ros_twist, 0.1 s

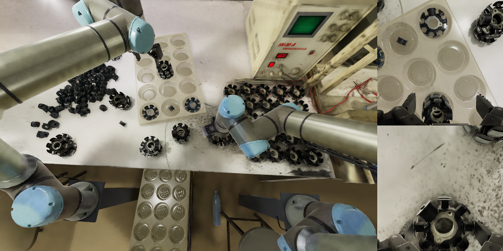R 315 -118 20, 0 0 -100, 93 37 0, 87. L 600 218 203, 0 0 -100, 24 97 0, 87. Camera 83 -1 745, 37 3 -93, 6 -100 -1

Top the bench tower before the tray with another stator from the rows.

right_twist: {linear: {x: -0.005, y: 0.000, z: -0.010}, angular: {x: 0.00, y: 0.00, z: 0.00}}
right_gripper: {position: 0.088}
left_twist: {linear: {x: 0.000, y: 0.000, z: 0.000}, angular: {x: 0.00, y: 0.00, z: 0.00}}
left_gripper: {position: 0.088}
